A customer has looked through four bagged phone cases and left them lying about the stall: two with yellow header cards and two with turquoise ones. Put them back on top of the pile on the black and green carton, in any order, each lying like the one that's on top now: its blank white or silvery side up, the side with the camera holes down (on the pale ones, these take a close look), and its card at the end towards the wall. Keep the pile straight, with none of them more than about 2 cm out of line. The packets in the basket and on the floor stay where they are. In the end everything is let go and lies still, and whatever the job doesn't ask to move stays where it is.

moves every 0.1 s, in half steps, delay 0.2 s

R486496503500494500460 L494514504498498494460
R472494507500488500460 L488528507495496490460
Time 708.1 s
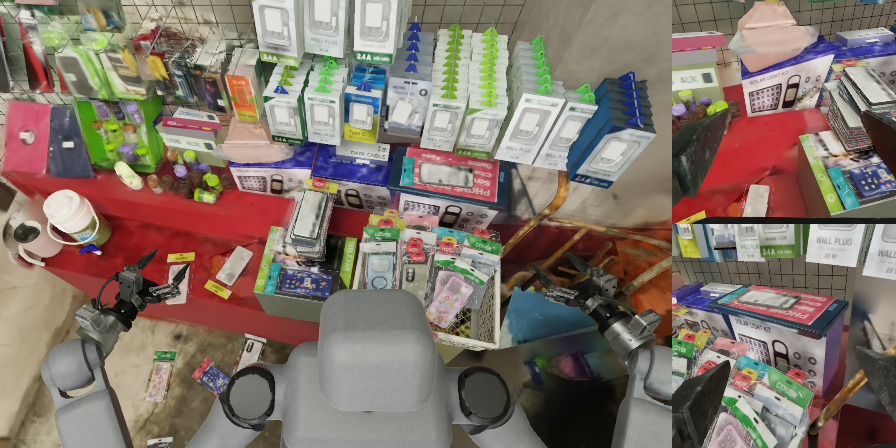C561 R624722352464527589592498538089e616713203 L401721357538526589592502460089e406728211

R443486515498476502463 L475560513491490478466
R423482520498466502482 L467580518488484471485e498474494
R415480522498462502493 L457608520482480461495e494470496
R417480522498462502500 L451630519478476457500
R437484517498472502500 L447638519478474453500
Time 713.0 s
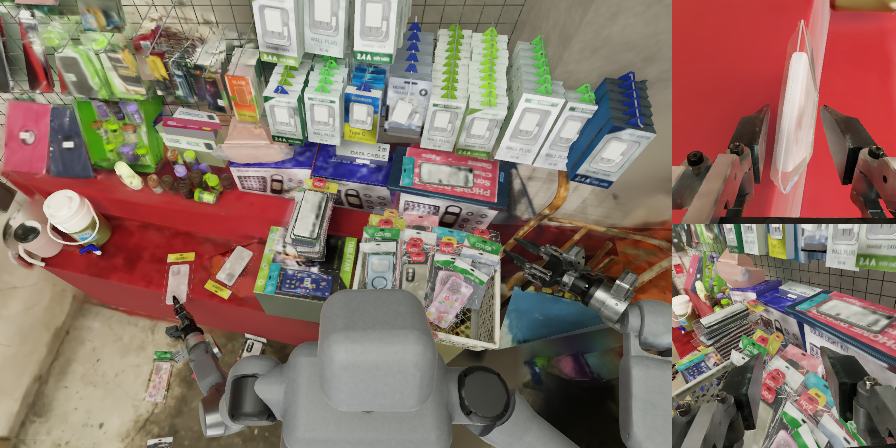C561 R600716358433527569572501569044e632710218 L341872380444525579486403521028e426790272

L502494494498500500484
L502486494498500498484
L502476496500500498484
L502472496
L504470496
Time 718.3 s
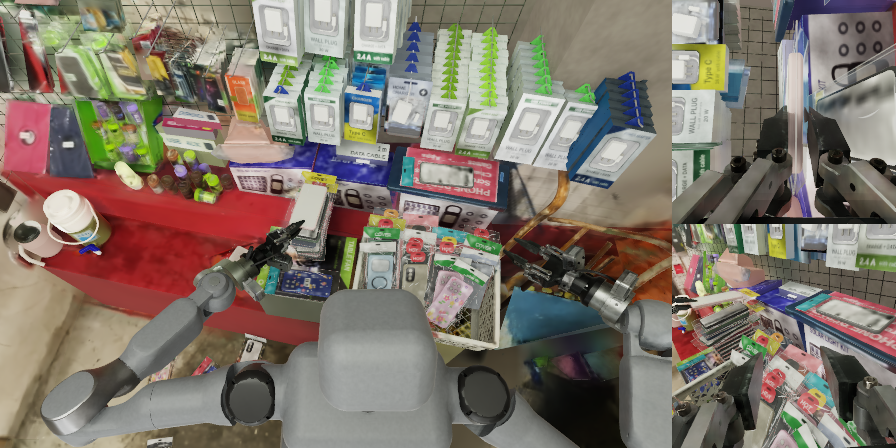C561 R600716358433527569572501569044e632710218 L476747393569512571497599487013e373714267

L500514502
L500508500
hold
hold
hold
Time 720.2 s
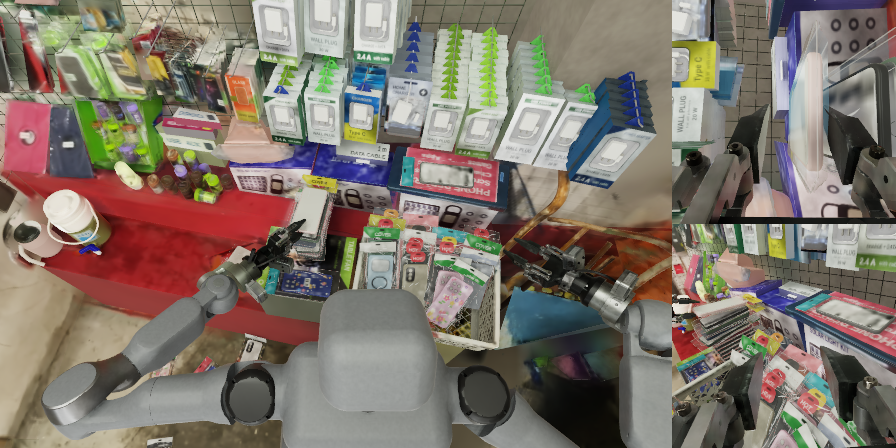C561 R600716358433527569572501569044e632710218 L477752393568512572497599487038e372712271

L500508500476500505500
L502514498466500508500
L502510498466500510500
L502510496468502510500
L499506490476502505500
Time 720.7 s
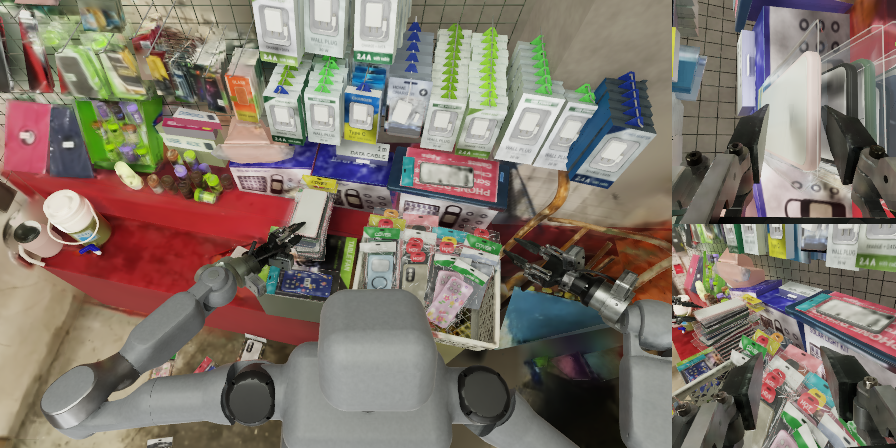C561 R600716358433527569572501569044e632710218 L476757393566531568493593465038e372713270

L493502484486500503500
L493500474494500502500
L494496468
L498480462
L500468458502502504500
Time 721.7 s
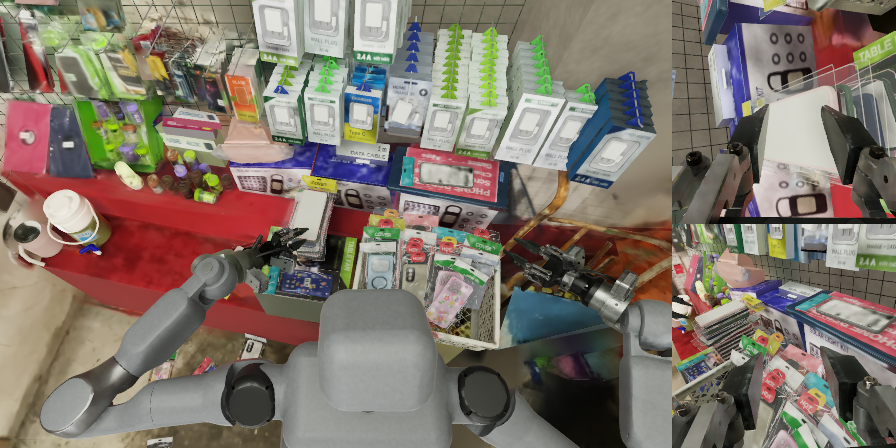C561 R600716358433527569572501569044e632710218 L480750386563549561475586456038e374712273

L601474587513518519500
L601486587508516508500
L603490587506514500500e569462631
L601490587504510492500e568486619
L607484585503510486500
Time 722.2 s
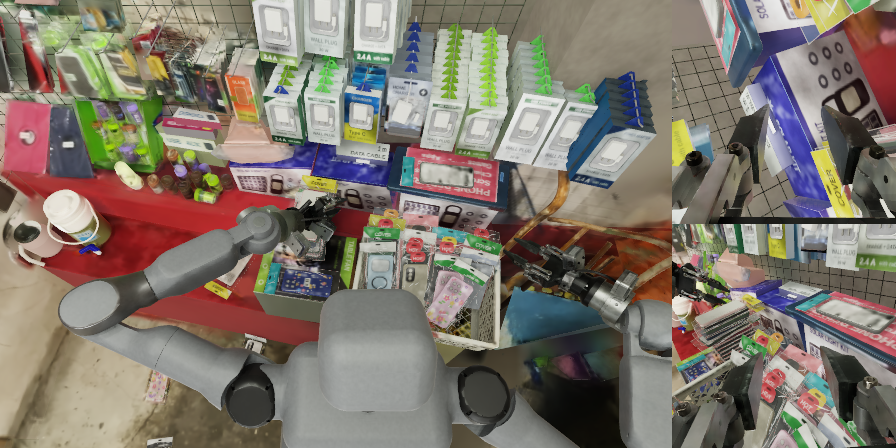C561 R600716358433527569572501569044e632710218 L506742405564553556455585472038e383688313

L598480581501508484500
L590476579501506482500
L563478559501504486500
L538486540499502490500
L517492519
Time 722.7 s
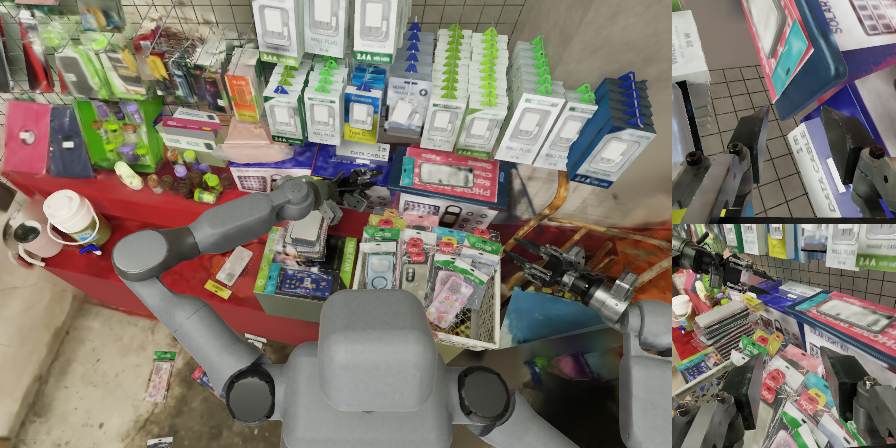C561 R600716358433527569572501569044e632710218 L531738424574543551463590478038e399686336

L506496508
L500498500
hold
hold
L510504507498500502463
L519510515494500506463
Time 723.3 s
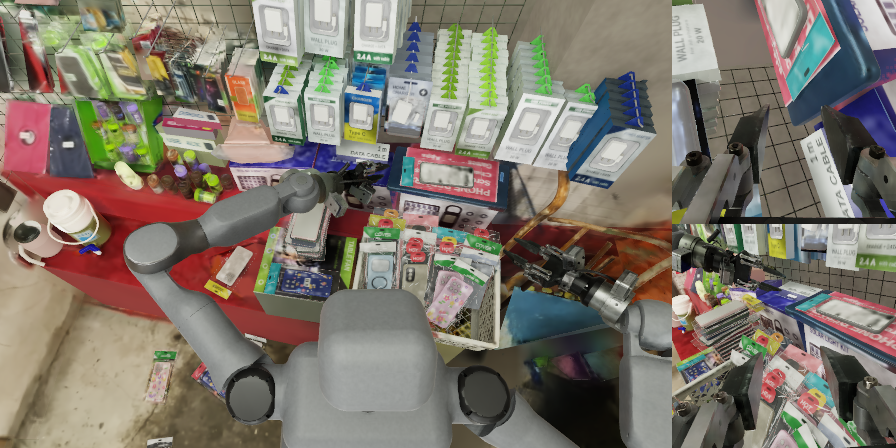C561 R600716358433527569572501569044e632710218 L535737428576541551466591478038e403687340

L534520530491500514473
L542522544489500519492
L542522546491500516500
L530524542495498512500
L513532527496498508500
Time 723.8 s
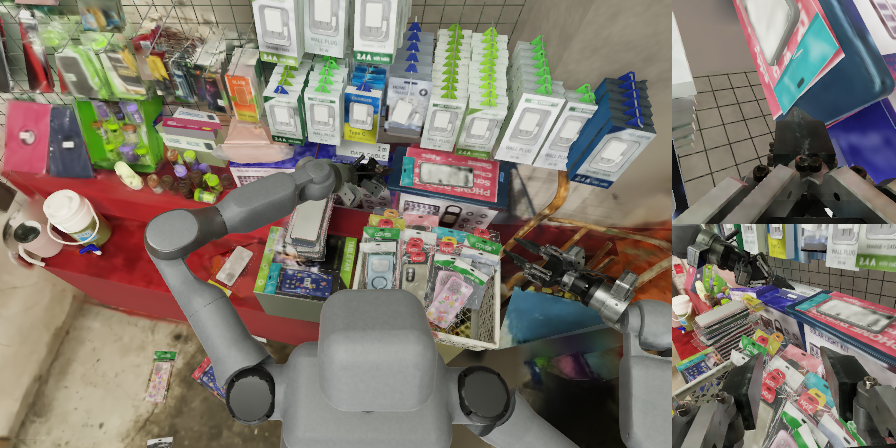C561 R600716358433527569572501569044e632710218 L541741432572550547458586472000e413685347

L505538512
L498532506
L500524502
L504510494
L507506488
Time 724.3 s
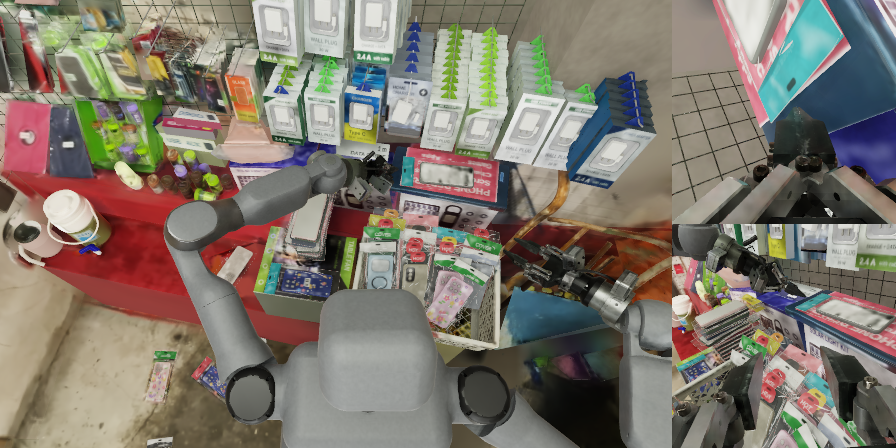C561 R600716358433527569572501569044e632710218 L546748437569556546453583469000e421685352

L519502475
L526498467
L532496460
L530496460
L530498460
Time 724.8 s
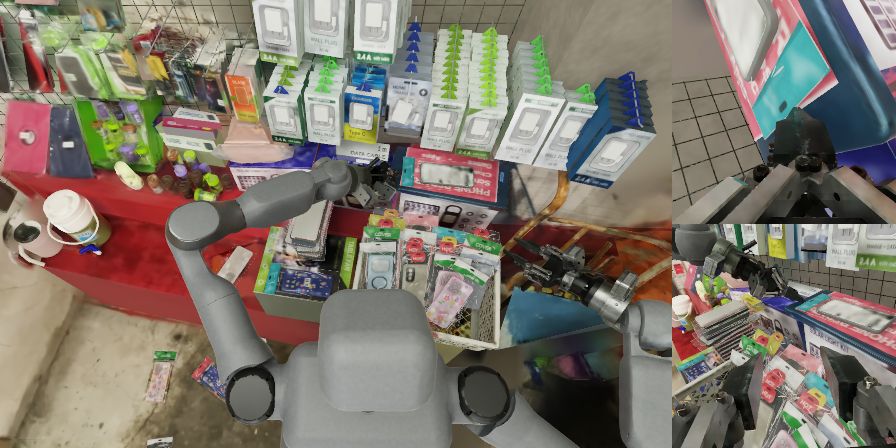C561 R600716358433527569572501569044e632710218 L549750433568556547453583469000e422685352

L530498458
L532498458
L530496458
L530496460
L530496462
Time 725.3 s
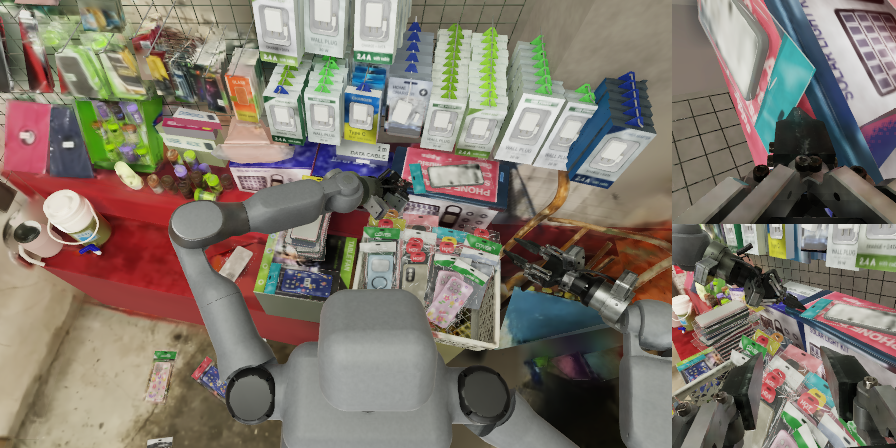C561 R600716358433527569572501569044e632710218 L555750425568556547453583469000e424684353

L522498469
L517498477
L507488490
L504478496
L499464488502498496500
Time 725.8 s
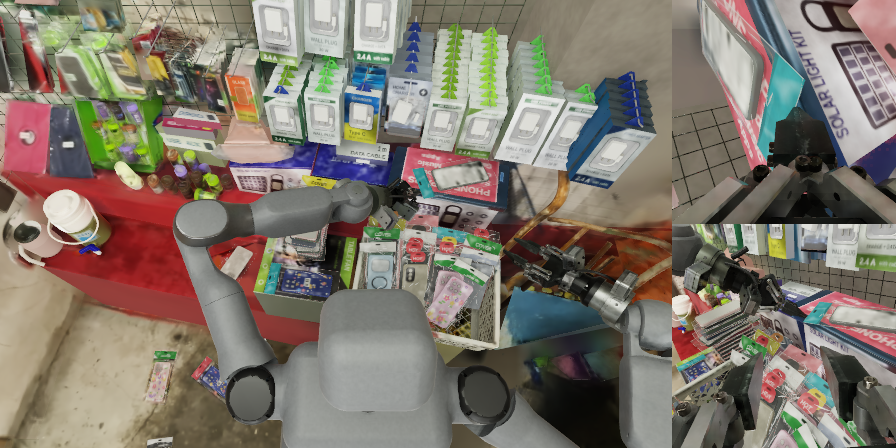C561 R600716358433527569572501569044e632710218 L561749417569556546453583469000e426683354

L497454478506496494500
L499454448511492485500
L502460424515490479500
L504484420509496486500
L505494436505498490500
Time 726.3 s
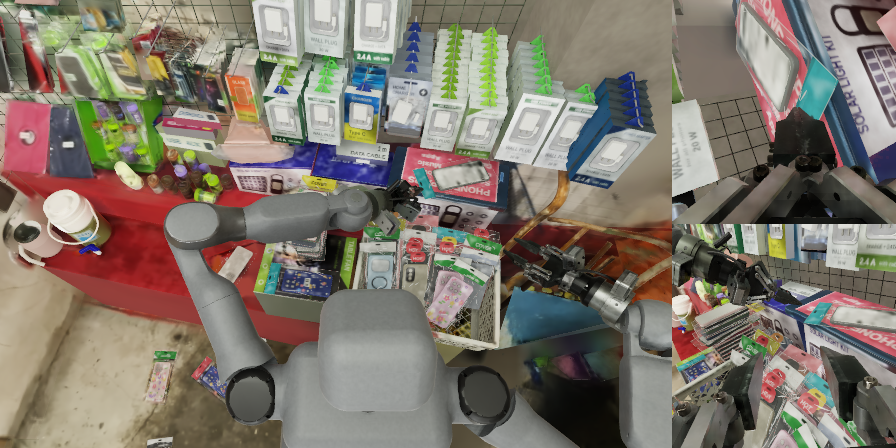C561 R600716358433527569572501569044e632710218 L560740414569549552460587471000e423682352

L500494470504498494500
L501502484
hold
hold
hold
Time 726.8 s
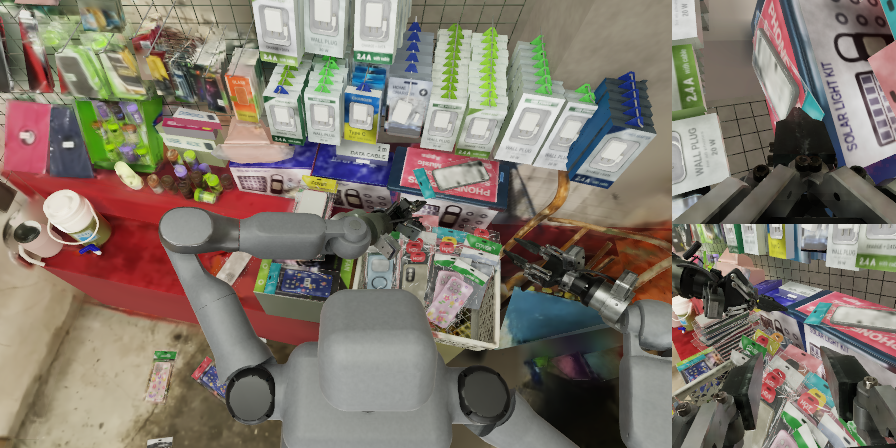C561 R600716358433527569572501569044e632710218 L561738402572541557468591475000e419685351

L498504502504500498540
L496512506506498496540
L488532509508496492540
L487542513511498485521
L489554515511498485508
L493556518509496486500e505546512
L503542524507496490500e519530515
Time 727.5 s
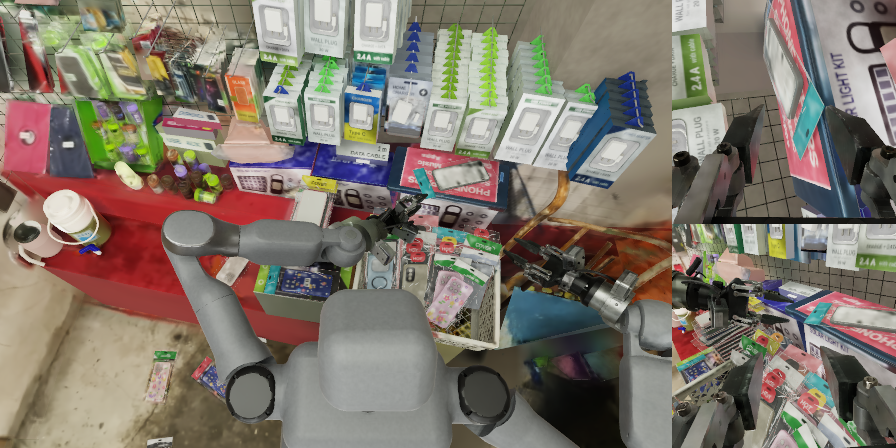C561 R600716358433527569572501569044e632710218 L560741405574528561477596483045e418692352

L511534527506498494500
L522514531
L528512531
L527502527
L523502523
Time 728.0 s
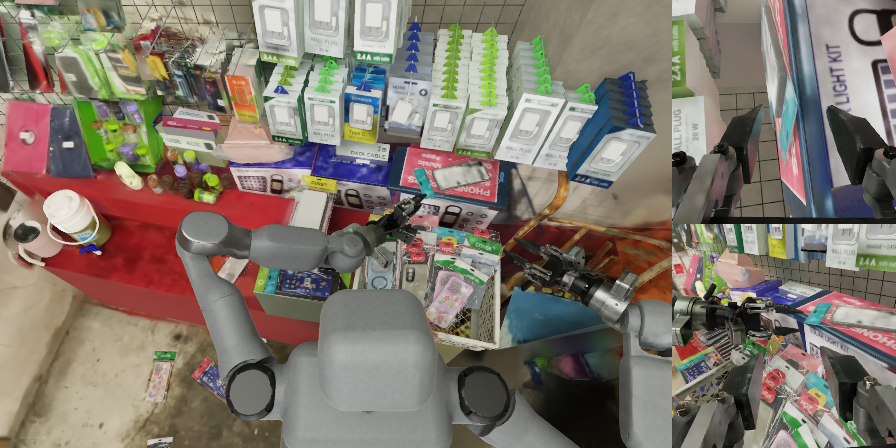C561 R600716358433527569572501569044e632710218 L562748411575519564485598489046e422700356

L515502517
L511502511e518486505
L504504506e512486503
hold
hold
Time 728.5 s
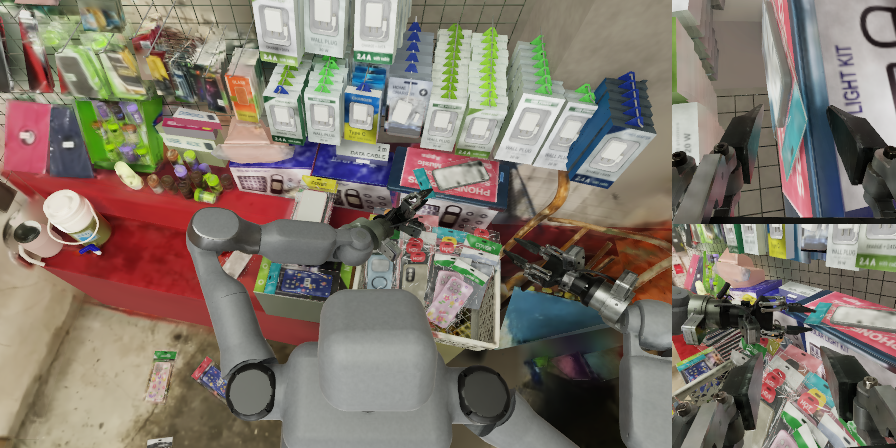C561 R600716358433527569572501569044e632710218 L567748415574519564485598488046e427700358

hold
hold
R490502507508498496500 L502500498498500500460
R483502511514496493500 L502500498498498500460
R461504522525494487500 L502496498500500500464
R448506531537492478500 L500492496500500500484
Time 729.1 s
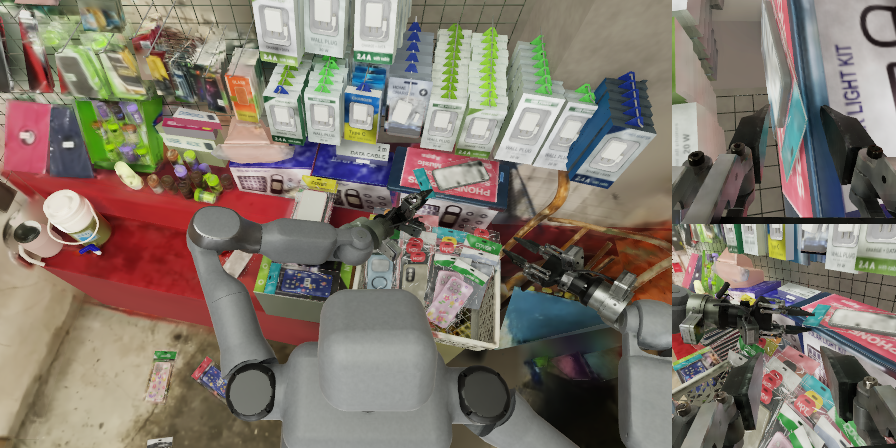C561 R600716359433526570572497569044e632711218 L567749415574519564485598488027e427698358

R428510534545486472500 L498488494500500502485
R420510536550484467500 L498482492498500502485e500472496
R414510532552482465500 L498474492498500500486e500466494
R411512529552482463500 L497472490
R413512527550480463500 L495472486
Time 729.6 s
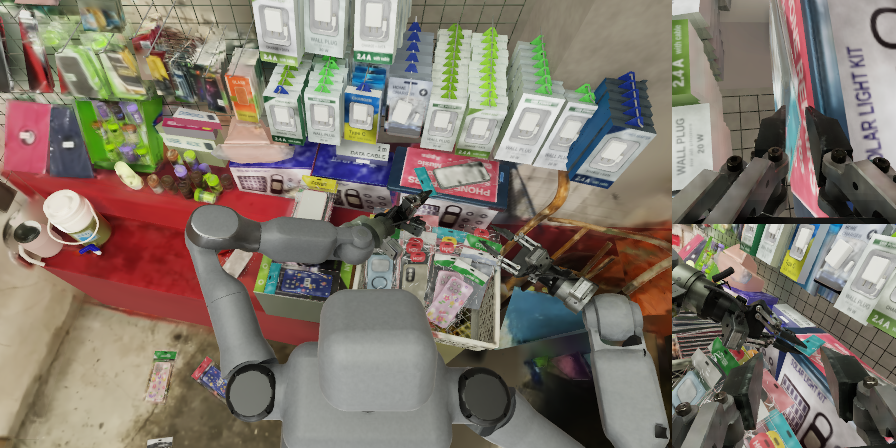C561 R588718367433517572562459567044e635715222 L567745415574519564485598488015e427696358

R413512523548480463500 L493470486
R415510520548480461500 L481468481506504502490
R415510516548478461500 L469470478512510501490e465462474
R419508516548476461500 L438474467522518503490e434460453
R421510514548474461500 L414476458532524506490
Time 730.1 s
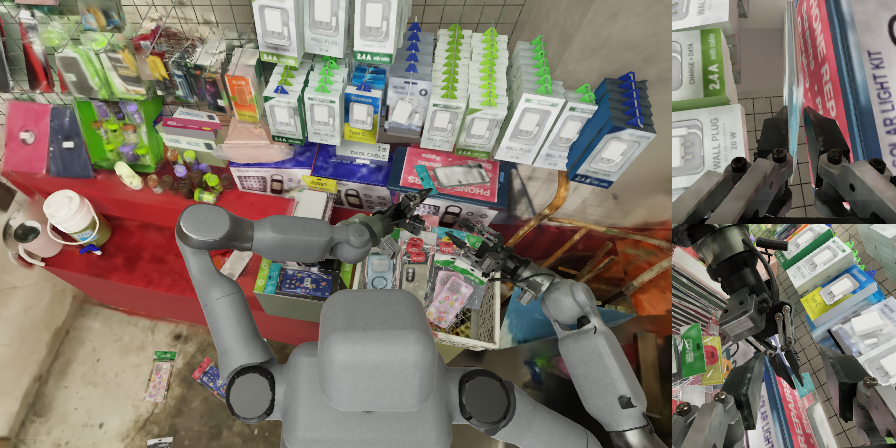C561 R567722375426510567525412540044e643717236 L565737411576517563485598491013e422689353

R425508514548474461500 L386484456540528508490
R429506514546472462500 L375484452549532510490
R431504514546470462500 L364488461551530513490
R433504515546470462500 L364486465551528515490
R437502515544466464500 L361480477553524517490
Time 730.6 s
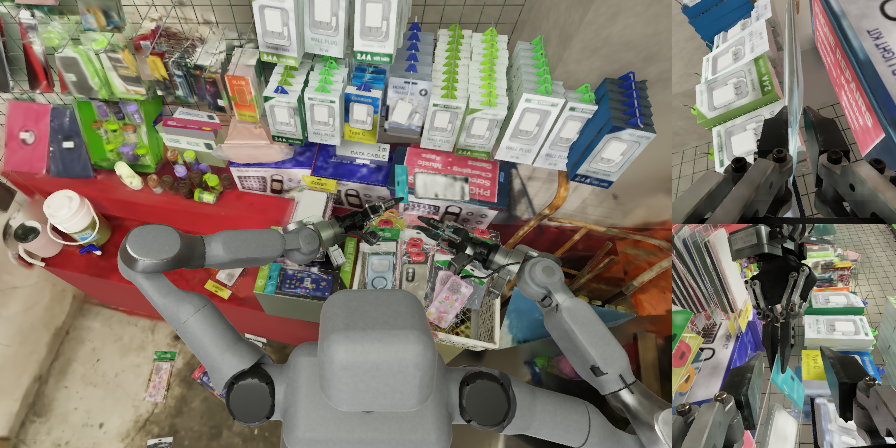C561 R549724379416512553485401499044e651715256 L541730399590503543482593532013e400683335

R439500513544464466500 L359478483555522521490e426520392
R443498517544462468500 L359474489555522525490e439524395
R443498517544460468500 L359470493553522527490
R449494521544458470500 L362466495552522531490
R451490519543456474500 L362464495548522536490
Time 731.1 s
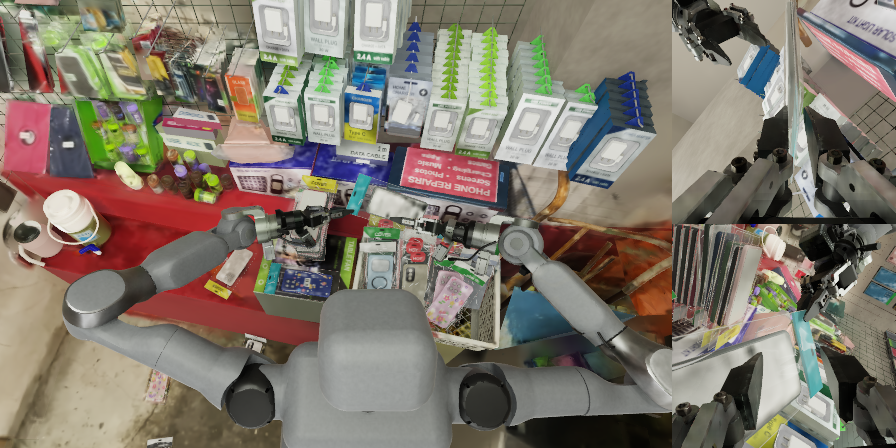C561 R533725383408523532463421452044e653706282 L507726389598507519481562576013e382684309

R453488522541454476500 L380462496540518536490
R455486524539452478500 L396462497532516532490
R459482526537450480500 L430470496521512523490
R461480528537448482500e428428610 L452478502513506515490
R461482528531450486500e421428602 L478490499504504508490
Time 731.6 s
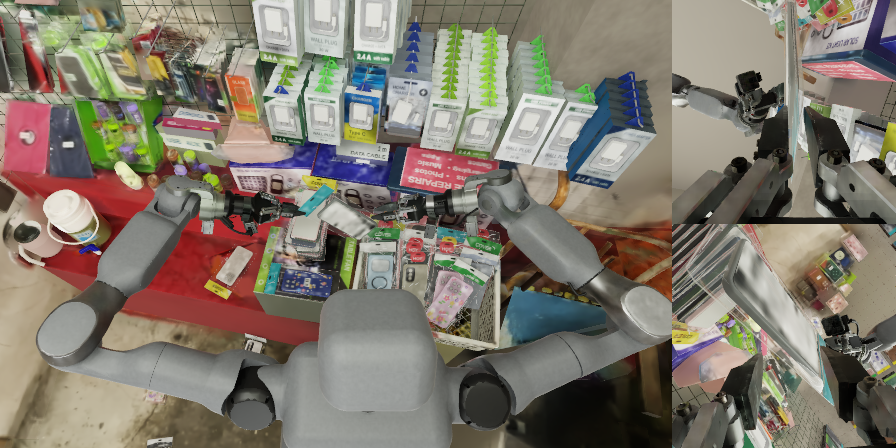C561 R521724386407537503478454414044e645695309 L478720385594533506485526595013e378684295

R465488528527454487500 L494494502
R467498520520468491500
R465502514514478495500 Le496508498
R464512500506488498500 Le496510498
R462518496
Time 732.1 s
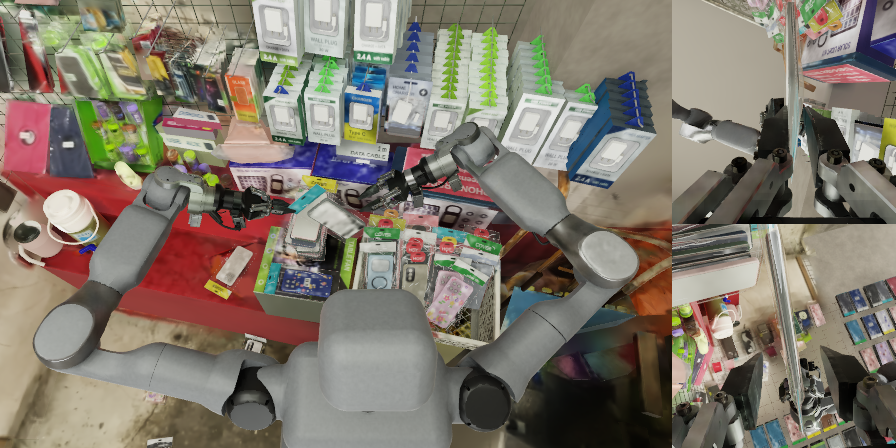C561 R512721390415549479511477403044e628683331 L474719385592538505486522597013e378683294

R467520490
R471518487
R480512491
R486508493
R492504496
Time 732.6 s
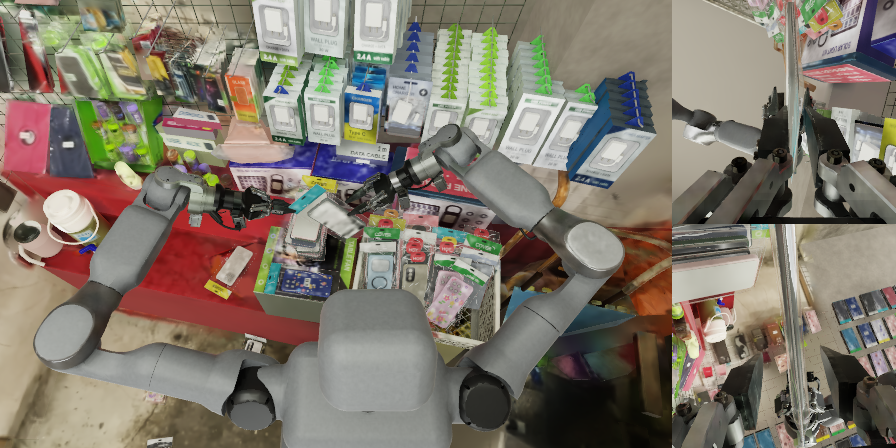C561 R504724389416550477513479403044e624683335 L474718385593537505486522597013e378684294

R496502496
hold
hold
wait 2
R500498498500498500460
R502496498500498502460
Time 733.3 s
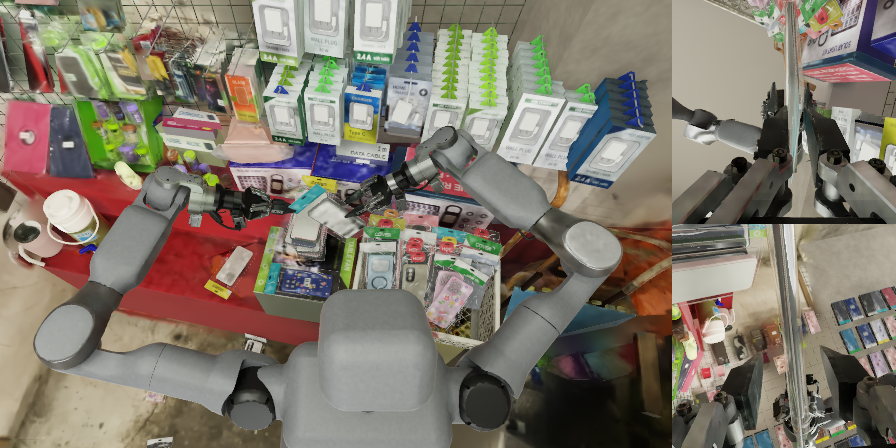C561 R503725389416550477514479403044e624683336 L474718385593537505486522597013e378684294

R502498500500498502466
R502500500500500500485
R502500500500500500489
R502500500500500500489
R502500500500500500489
